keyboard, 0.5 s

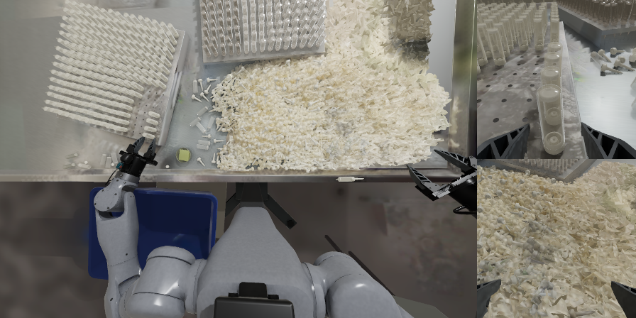R 498 513 -28, -41 59 69, 85 -2 52, 82. L -403 636 45, 24 41 88, 96 0 -26, 40. Camera 713, -7 100 -5, 100 7 0

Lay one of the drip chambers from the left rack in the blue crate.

L> d1 r1 w1 x40
